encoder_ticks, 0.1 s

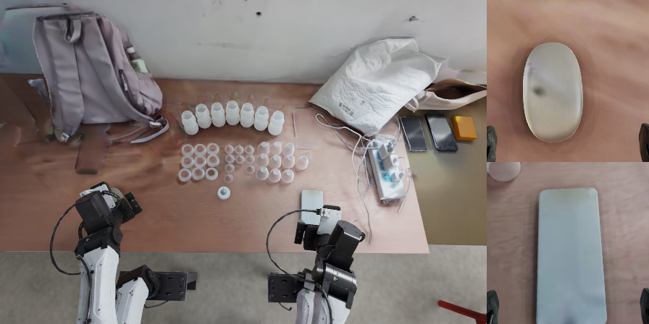R joints -22 28 22 -47 -10 -13, 181 -269 81, 62 -5 -79, -9 -100 0, 98. L joints 26 55 26 -24 -4 -5, 227 352 70, 51 32 -80, 53 -85 0, 98. Camera 66 -42 887, 36 0 -93, 2 -100 1
1803,2372,2300,1515,1931,1900,98,2342,2675,2345,1772,2004,1994,98

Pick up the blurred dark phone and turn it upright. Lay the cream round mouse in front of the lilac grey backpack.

1804,2351,2286,1527,1925,1897,98,2348,2665,2331,1793,1986,1974,98
